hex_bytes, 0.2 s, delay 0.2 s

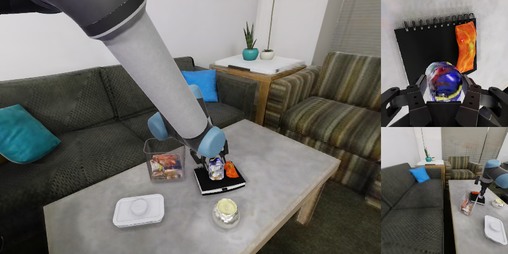R 81 470 576, 32 95 -2, 94 -31 11, 54. Camera 576, -1 48 88, 100 2 0

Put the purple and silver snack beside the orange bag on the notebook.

8047EE83C8008008005BC
